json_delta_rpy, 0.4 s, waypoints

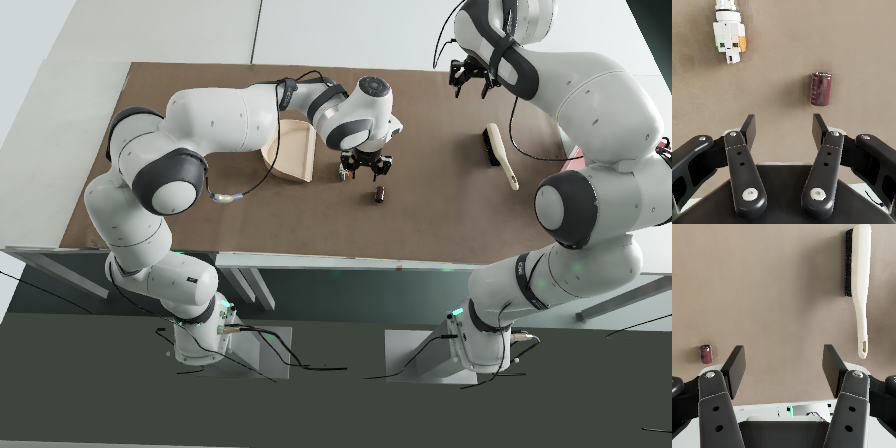R 495 -326 304, -3 -4 -100, -7 -100 4, 66. L 348 -58 120, -1 -1 -100, -14 -99 1, 57. Camera -276 13 1060, 44 1 -90, 3 -100 1

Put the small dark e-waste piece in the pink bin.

{"right": {"position": {"x": -67.6, "y": 91.4, "z": -62.6}, "rotation": {"roll": 1.7, "pitch": -1.1, "yaw": -1.9}}, "left": {"position": {"x": -12.4, "y": 126.6, "z": 12.7}, "rotation": {"roll": 0.4, "pitch": -0.5, "yaw": 0.0}, "grip": 0.65}}
